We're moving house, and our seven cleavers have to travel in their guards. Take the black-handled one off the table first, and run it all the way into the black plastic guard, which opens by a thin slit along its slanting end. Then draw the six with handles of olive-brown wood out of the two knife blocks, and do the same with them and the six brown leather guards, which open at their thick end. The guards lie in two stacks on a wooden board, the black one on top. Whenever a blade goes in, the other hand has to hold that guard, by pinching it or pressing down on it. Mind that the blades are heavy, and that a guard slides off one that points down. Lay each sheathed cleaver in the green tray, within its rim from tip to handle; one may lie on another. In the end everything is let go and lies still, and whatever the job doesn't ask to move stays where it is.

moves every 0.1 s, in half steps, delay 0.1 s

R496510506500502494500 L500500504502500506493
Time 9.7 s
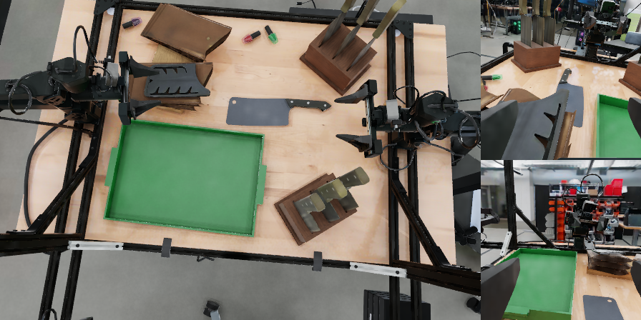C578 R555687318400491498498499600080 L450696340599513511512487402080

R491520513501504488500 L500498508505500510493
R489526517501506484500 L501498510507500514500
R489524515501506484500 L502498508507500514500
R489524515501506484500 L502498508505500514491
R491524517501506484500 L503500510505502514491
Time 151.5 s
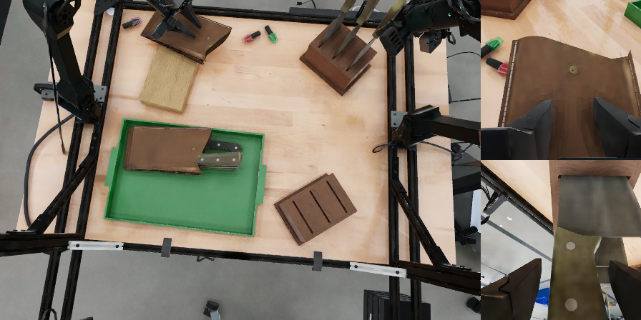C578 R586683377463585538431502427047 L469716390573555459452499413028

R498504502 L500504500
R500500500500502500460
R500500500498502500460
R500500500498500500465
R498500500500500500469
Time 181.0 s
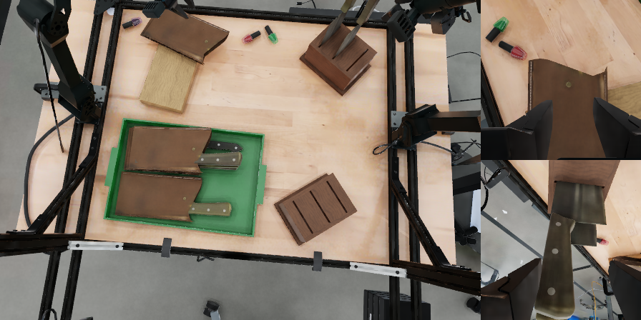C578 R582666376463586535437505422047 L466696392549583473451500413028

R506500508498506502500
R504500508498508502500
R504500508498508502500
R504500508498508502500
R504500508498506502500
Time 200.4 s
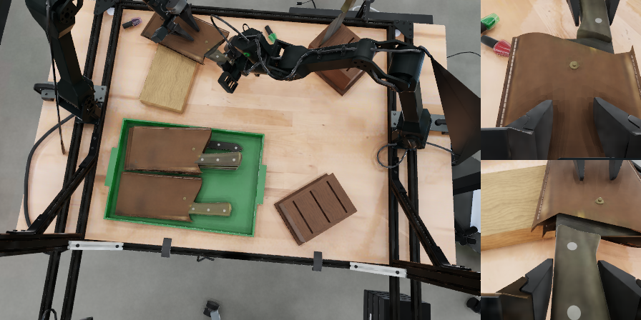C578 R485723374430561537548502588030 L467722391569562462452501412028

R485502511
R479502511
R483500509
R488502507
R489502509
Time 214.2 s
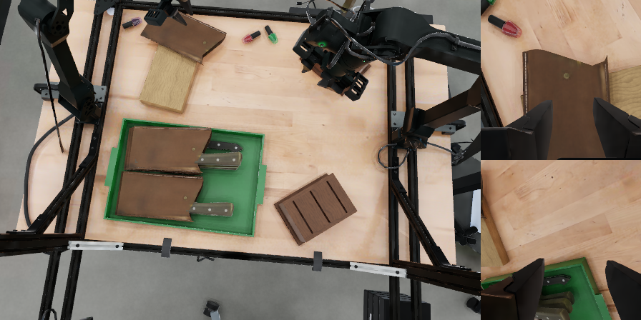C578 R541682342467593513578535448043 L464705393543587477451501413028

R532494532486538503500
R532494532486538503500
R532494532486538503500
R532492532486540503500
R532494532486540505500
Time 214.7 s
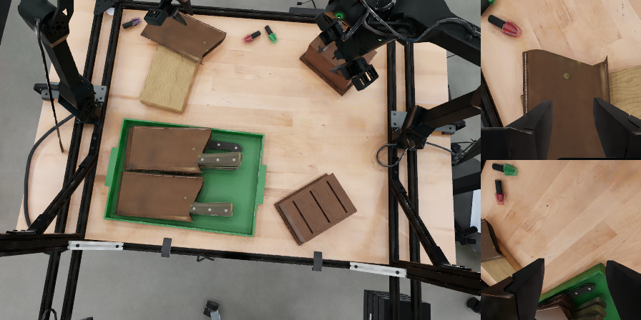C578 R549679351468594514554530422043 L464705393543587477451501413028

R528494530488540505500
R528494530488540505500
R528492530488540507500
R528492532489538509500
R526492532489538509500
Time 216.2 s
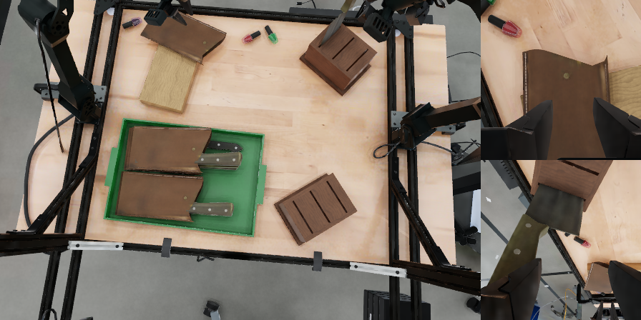C578 R569669378463588530453510412047 L464705393543587477451501413028

R511496519496518506500
R511496519496516506500
R513496519498516506500
R511498515498512506500
R509498511498510504500
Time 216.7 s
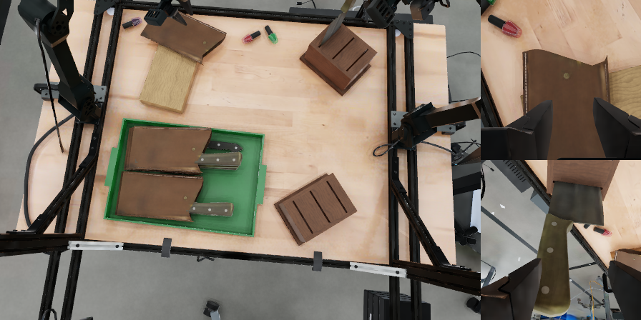C578 R572666384463586535439506421047 L464705393543587477451501413028

R507500510496510504500
R504500508498508502500
R506500508498508502500
R504502506
R504502508498504502500
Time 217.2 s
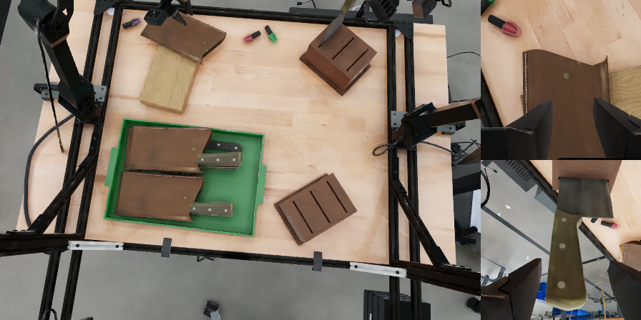C578 R574665386463585538433504426047 L464705393543587477451501413028

R504504506498506502500
R502506504
R500504500
R500504498
hold
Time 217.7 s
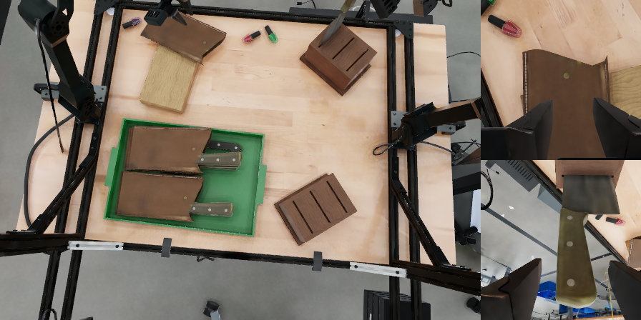C578 R575665387463584539431503428047 L464705393543587477451501413028

R500504500
R500506498
R500506498
R500506498
R500504498
R500504498
R500506498
R500506500
R500506500
R498506498
R500506498
R500506498
R500504498
R500506500
R500504498
R500506498
R500506498
R500506500
R500504500
R500506498
R500506500
R500506498
R500504498
R500506498
R500504498
R496516502 L500512500498498496500
R492528506 L500522500493498490500
R491534509 L500528502493498488500
R492534506496498498500 L502526502495500488500
R492534506 L504526500495500488500
R490532507 L504526500493500488500
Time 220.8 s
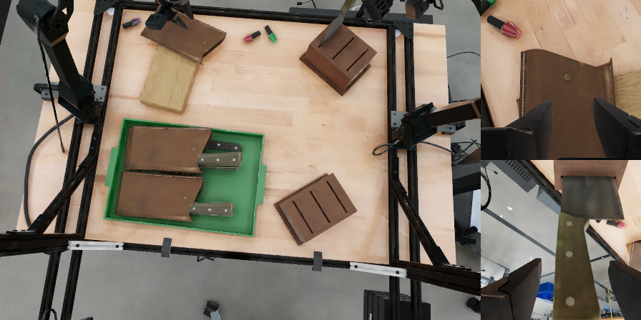C578 R573670389463584539431503428047 L464711393550583474452501412028

R491534509 L502528502493498488500
R491532509 L502530502493498488500
R493532508 L502530500493498488500
R491532509496500500500 L502530500493498488500
R491532509 L502528500493498488500
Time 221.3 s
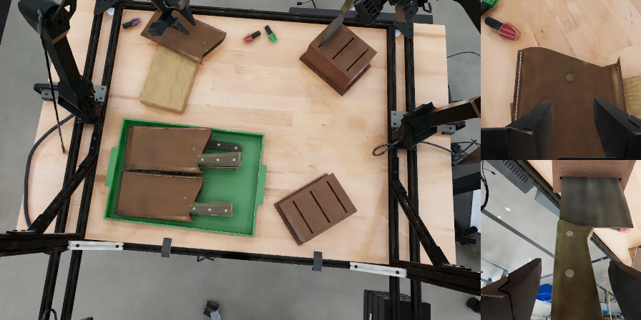C578 R570677391463585538432502427047 L465718393558576470454500411028

R489532509 L500528500493500490500
R489530509 L500528502495500490500
R489528509 L502528502498500492500
R487524511 L502526500
R485520513 L500524500
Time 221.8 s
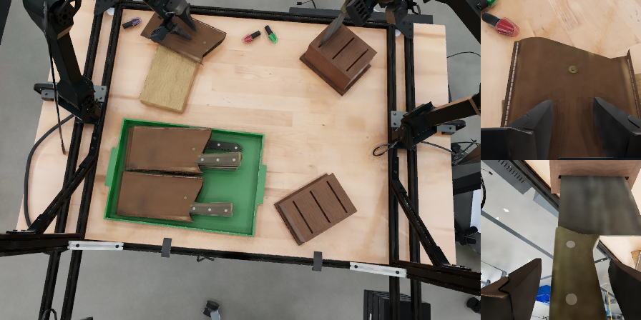C578 R568683394462585537431502427047 L465725393564570468455500411028

R492514506 L500516500
R498508502 L500506500
R500508498496500498460
R500506498496500498460
R502506498498500498465
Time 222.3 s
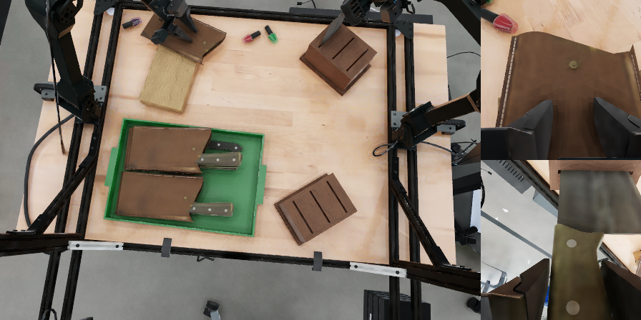C578 R566684396463585537431502427034 L465726393565569468455500411028

R500506498498500498469
R502506498498500498468
R502504498498500500468
R500494496
R502482498
R502474498
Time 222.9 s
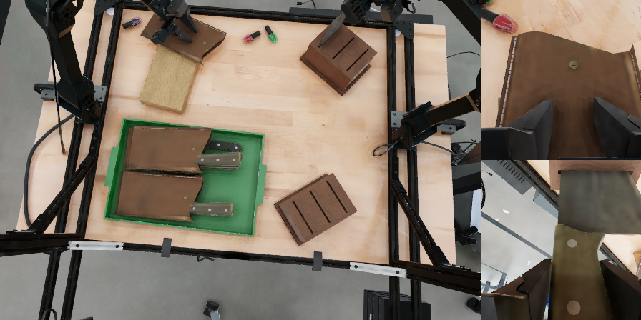C578 R566683396463585537431502427033 L465727393565569468455500411028

R500478498
R498476498
R500474498
R500474498
R500474498
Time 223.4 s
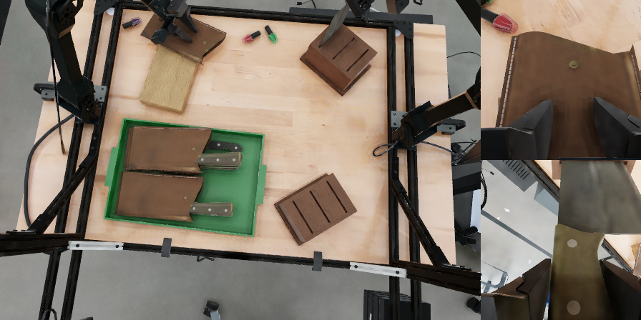C578 R566676396463585537431502428033 L465727393565569468455500411028

R500474498
R502474498
R500480500
R500480498
R500478498
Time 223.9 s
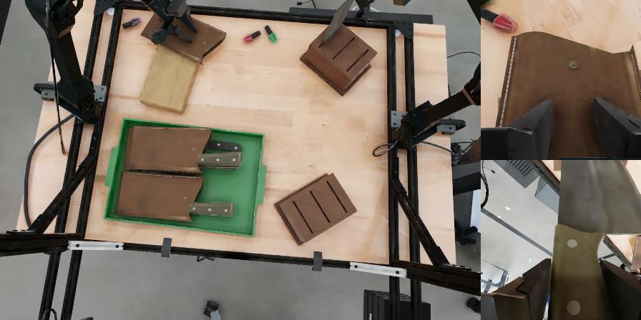C578 R566669396463585537431502428033 L465727393565569468455500411028

R498474498500498498490 L500504498
R498472496
R500474496
R500474498500498500490
R498484498
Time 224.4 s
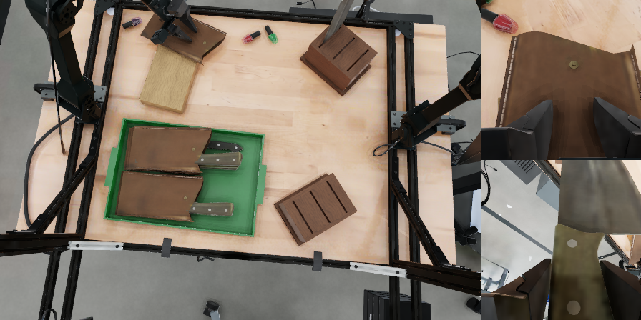C578 R566661395464585537432503427033 L465727393565569468455500411028

R494486492508492498490
R491484487516486495490
R491484487516486495490
R491486485520484495490
R487488481524480493490
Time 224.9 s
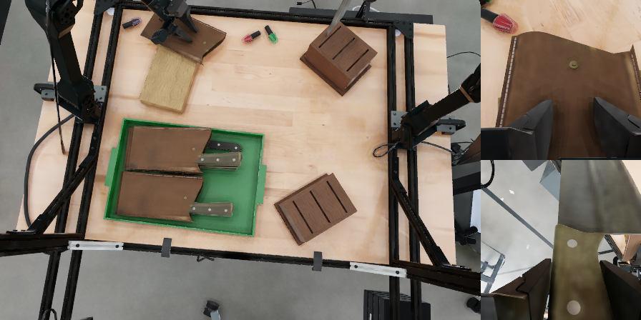C578 R565657393462582543438512422033 L465727393565569468455500411028

R491492485518484493490
R491492487520484493490 L498504500
R491490483524482493490
R491490485518484495490
R493492484518486495490
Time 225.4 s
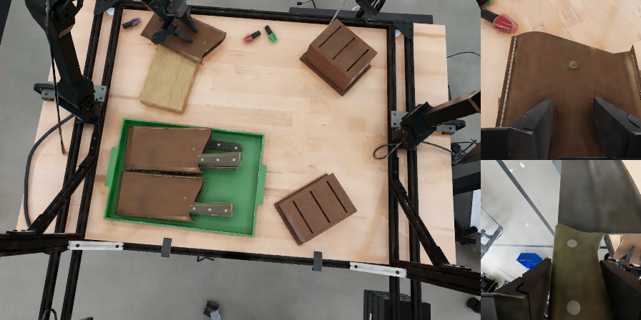C578 R562654389459575552452531418033 L465727393565569468455500411028

R493490478524484495490
R491494483520486495490
R495492484520486495490
R493490478524482493490
R495492480522486493490
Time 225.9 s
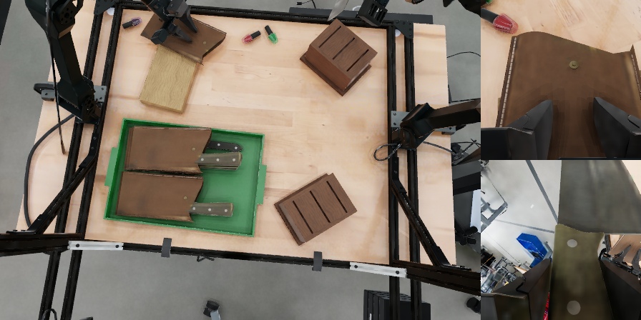C578 R560651385455567559464547419033 L465727393565569468455500411028

R497492482522488495490
R497490478524486495490
R495490480522486495490
R499492480522488495490
R499494478524486495490
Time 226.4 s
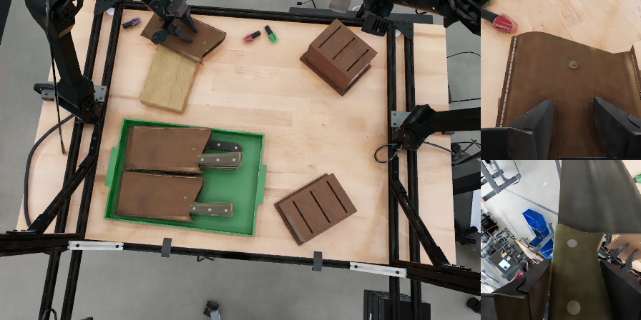C578 R559648379450557566476564427033 L465727393565569468455500411028

R499492480522488495490
R501492482522490497490
R503492478524490497490
R501492478524488495490
R499496488514494497490
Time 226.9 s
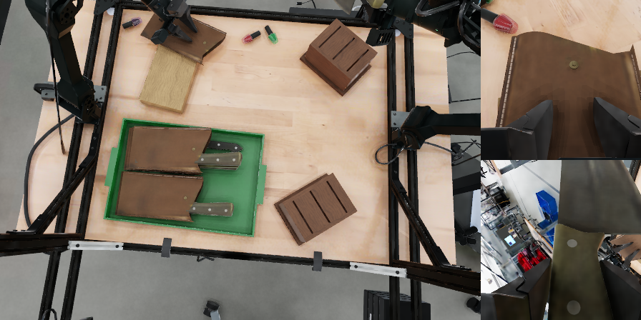C578 R559645374445544571485578439033 L465727393565569468455501411028

R501498490512494497490
R503498486514494497490
R505498484516494497490
R505498486516494499490
R501498488512494499490
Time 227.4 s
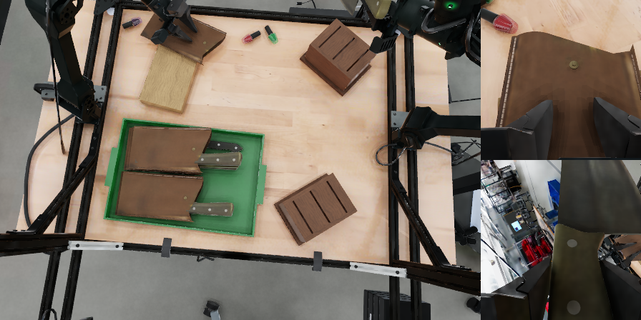C578 R560644371442536573489586449033 L465727393565569468455501411028

R501498490510496497490
R503500490510498497490
R503502492510496497490
R501502492510496497490
R501502492510496499490
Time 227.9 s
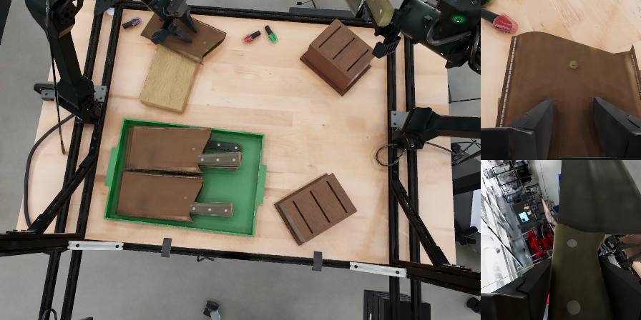C578 R561643368439529574492590457033 L465727393565569468455501411028

R503500490510498499490
R503500492508498500490
R501500492508496498490
R501502492510496497490
R503500490510496497490
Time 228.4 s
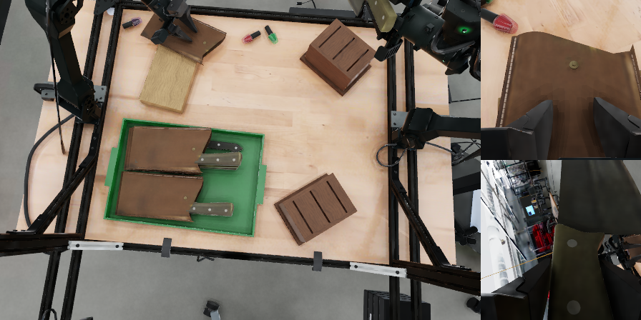C578 R562643366438523575493593465033 L465727393565569468455501411028

R501502492508498498490
R503500492508498500490
R502502496506498500490
hold
hold
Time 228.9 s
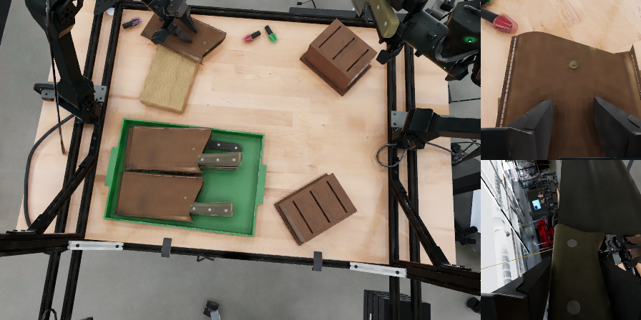C578 R563642364436519575494595471033 L465727393565569468455501411028

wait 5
R496502500500500498490
R488508501504498494490
R476516503507494488490
R464526506511490481490
R454536507515488477490
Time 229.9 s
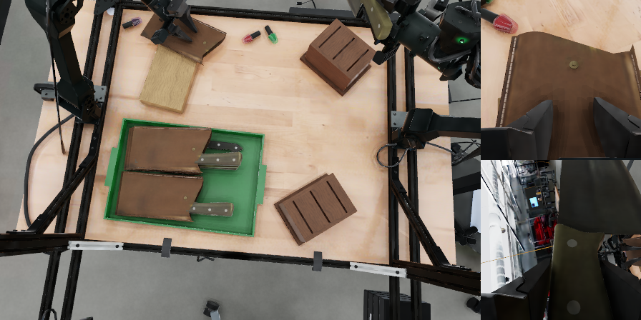C578 R560645365436520574501597474033 L465727393565569468455501411028

R446548507518486471490
R438558506522482467490
R436566506524480462490
R436572502526478460490
R436582500529476458490
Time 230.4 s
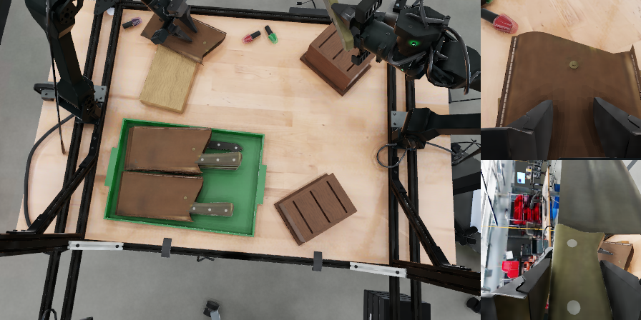C578 R546659366431527568530595493033 L465727393565569468455501411028

R438590498531472458490
R444596496531470458490
R449600491533470458490
R457602487535468458490
R465602484535466458490
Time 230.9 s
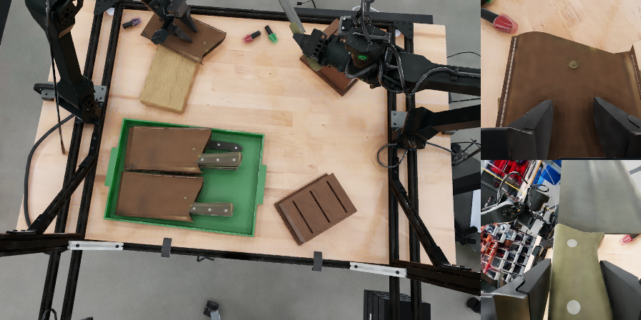C578 R532682365427536558560575529033 L465727393565569468455501411028

R473602482534466460490
R481600479534466462490
R489594477534466466490
R495590476532466468490
R499582476530468470490
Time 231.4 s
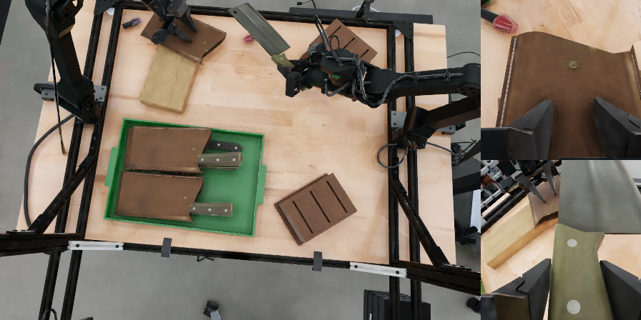C578 R527707360424545547564539566033 L465727393565569468455501411028

R505574478528470472490
R509566477525472476490
R509556477523476481490
R511546481519480483490
R509536485515482487490
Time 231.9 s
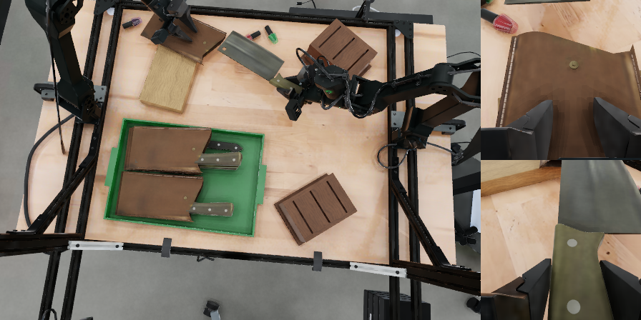C578 R529724354424552539550510586033 L465727393565569468455501411028

R507526490509486491490
R504514494506492496490
R502506498
R502504500
hold
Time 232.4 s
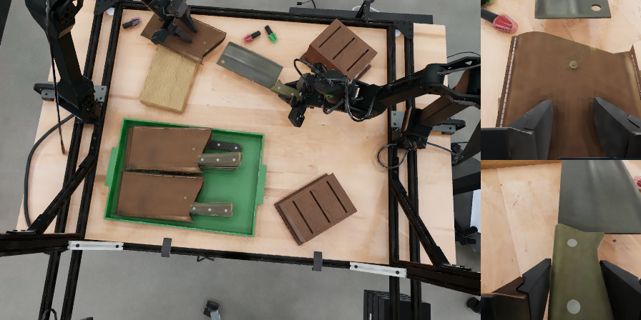C578 R530728352424554536543501590033 L465727393565569468455501411028

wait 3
R494500502
R490500505498500498490
R484498507498500496490
R483498509
R479498511
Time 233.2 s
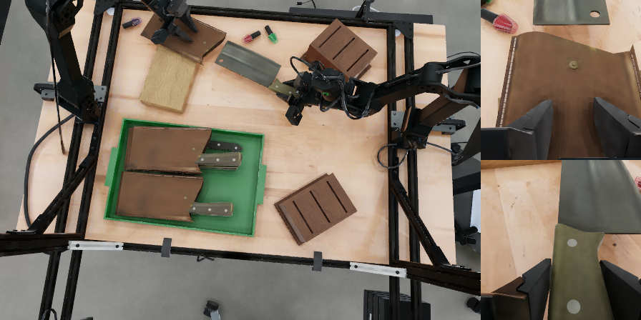C578 R528728354425555536544501590033 L465727393565569468455501411028

R475498512
R479500511
R477500509
R475500512
R473500514
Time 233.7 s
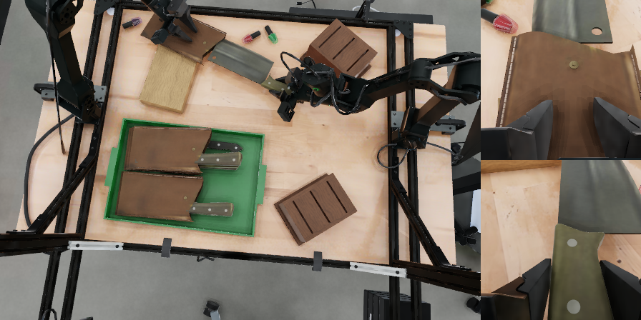C578 R522728356425556536544501590033 L465727393565569468455501411028

R473500514
R473498514
R473498514
R473500514
R477498509
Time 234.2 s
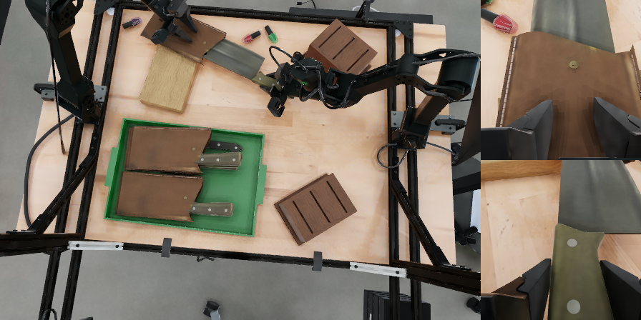C578 R516729360425556536544501590033 L465727393565569468455501411028

R479498509
R475500514
R473500514
R473500514
R473500514
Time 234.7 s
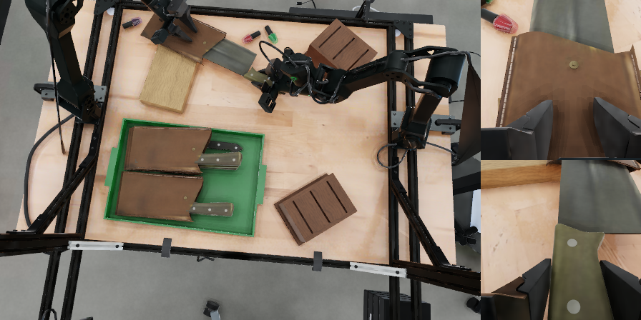C578 R510729363425556536544501590033 L465727393565569468455501411028

R473500514
R473500514
R473500512
R481498509
R481498509
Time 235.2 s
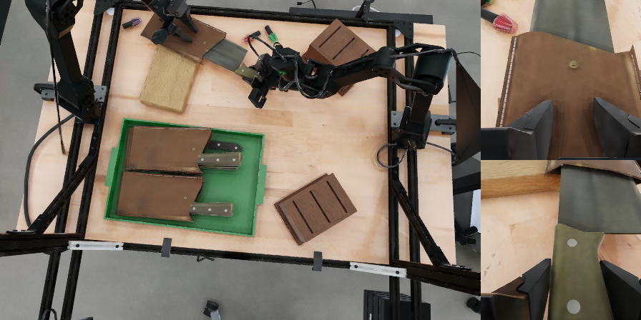C578 R504729366425556536544501590033 L465727393565569468455501411028

R477500511
R473498514
R473498512
R473498514
R473500514
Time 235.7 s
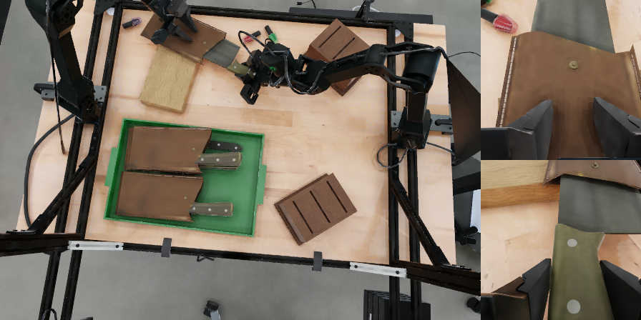C578 R498729369425556536544501590033 L465727393565569468455501411028

R473500514
R473498514
R480498507
R480498507
R477498511
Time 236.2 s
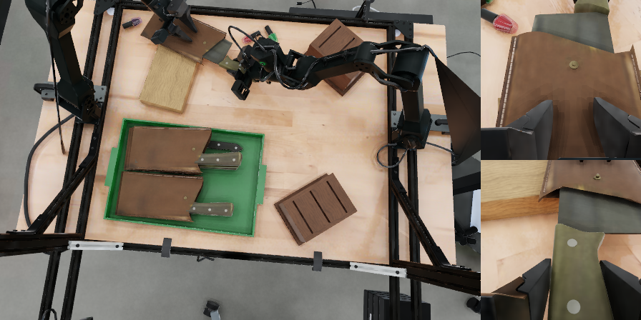C578 R492730372425556536544501590033 L465727393565569468455501411028

R473498514
R473500514
R473498516
R473498514
R473500512
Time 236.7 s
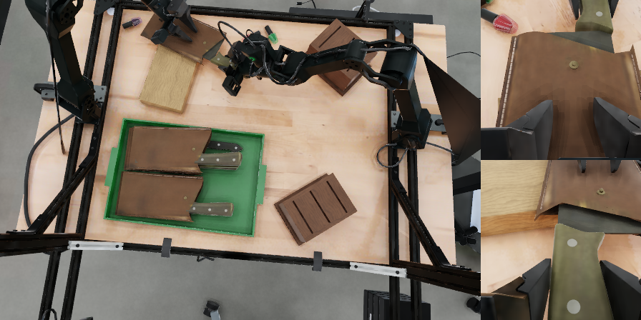C578 R485730375425556536544501590033 L465727393565569468455501411028

R473498512
R473498514
R473500512
R477498509
R483498509
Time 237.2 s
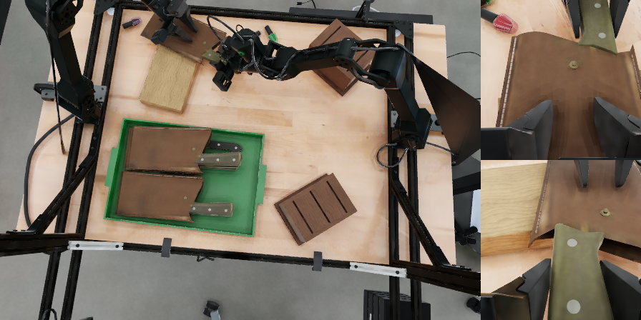C578 R479730378426556536544501590033 L465727393565569468455501411028

R490500505
R496498502
hold
L500504498
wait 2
L500490498
L500478498
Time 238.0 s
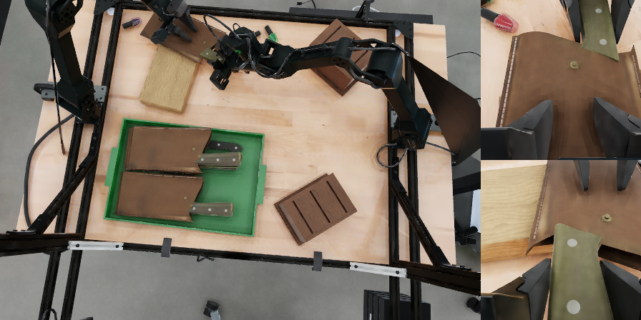C578 R478730379426557536544501590033 L465726394565569468455500411028

L502472500502500504500
L502474500
R500484502505500510490 L500458500509500513500
R498468500509500519490 L498440502514498525500
R500474500507500516490 L500450502511498521500
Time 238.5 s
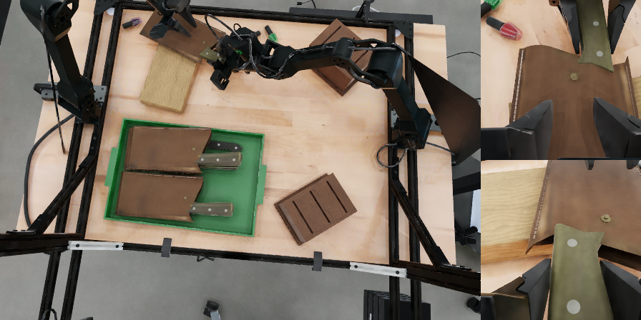C578 R477729379424553536544501590033 L465719394559575470455501411028

R500484502504500506490 L500474500505500512500
R500492500 L500486502504500506500
R500496500 L500486500504500506500
R500492500 L500488500502500506500
R500494500500500502490 L500490502502500506500
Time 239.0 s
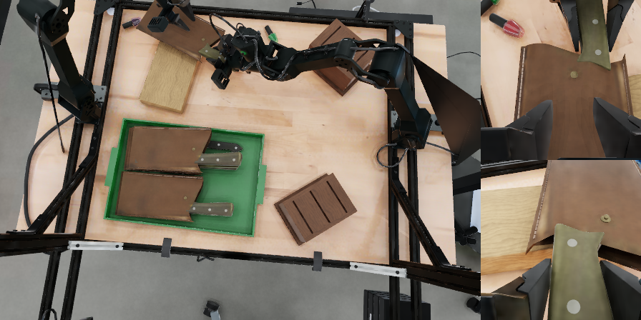C578 R477726379421549537543501590033 L465713394551582475455501411028

R502494502 L500490500
R502496500 L500490500502500504500
R500494502 L500488500502500506500
R500492500502500502490 L500488500504500506500
R500492502 L500490500
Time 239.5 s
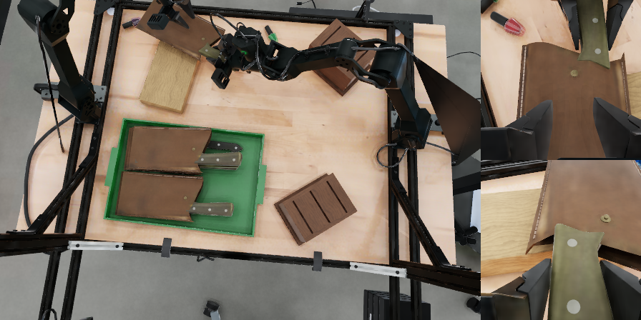C578 R477725379421548537543501590033 L465710394547585476454500411028

R500494498 L500490500502500504500
R500494500 L500488500502500506500
R500494500 L500490500
L500492500
L500494500502498502500
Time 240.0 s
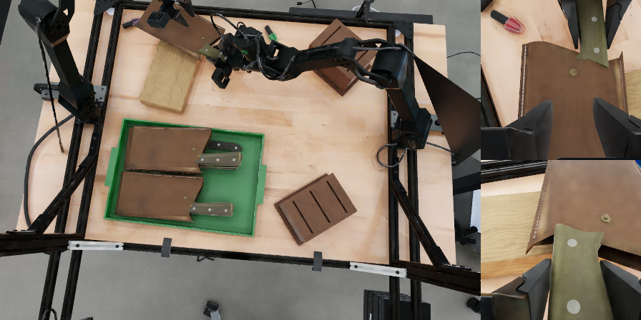C578 R477724379420548538543501590033 L465708394544587478454500411028

hold
R500496502
R500496502
hold
hold
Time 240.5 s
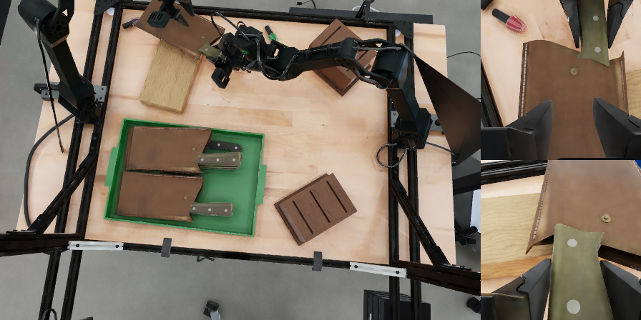C578 R477724379420547538543501590033 L465708394544588479455501411028

hold
R493498488
R473494448496494498490
R449484393494488494490
R434476336492482493490
R433468292491478489490
R447458263493476486490
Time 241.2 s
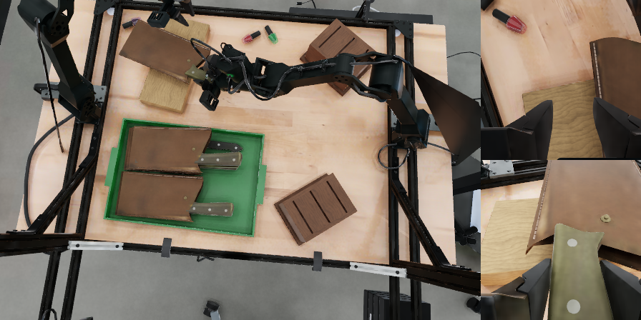C578 R467721355420552528535502594033 L465708394544587479455501411028

R472452241495474486490
R502454235497474486490
R526448246499476488490
R546450273501478490490
R555456316501482492490
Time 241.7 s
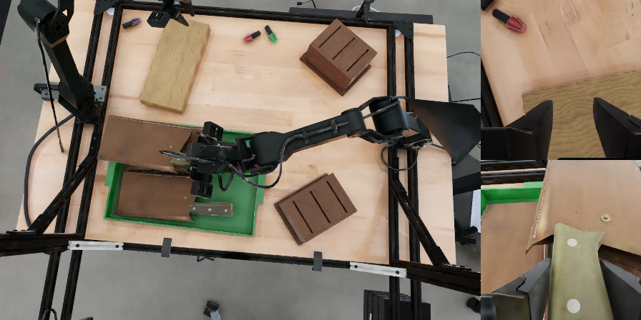C578 R466709291422562509513502599033 L465708394544587479455501411028

R550466365502486494490
R535480422502492496490
R514492471
R502498496
hold
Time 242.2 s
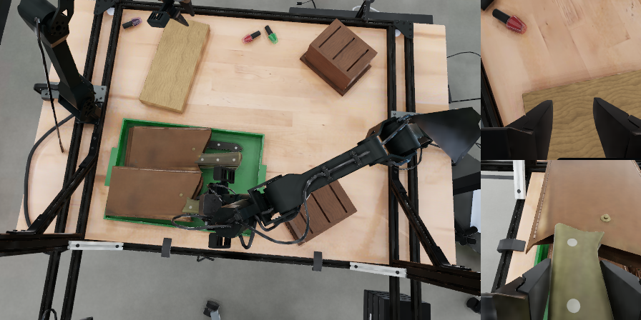C578 R474703267424565503504500600033 L465708394544587479455501411028

hold
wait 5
R500532500
R500562500
R502560498
R500556500500498496490
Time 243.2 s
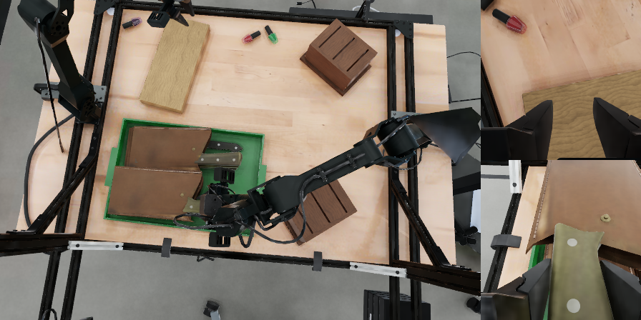C578 R474710267424565504505500600033 L465708394544587479455501411028

R500554500500498496490
R500552498498500496490
R500552498500500494490
R500536496
R500522498500500496490
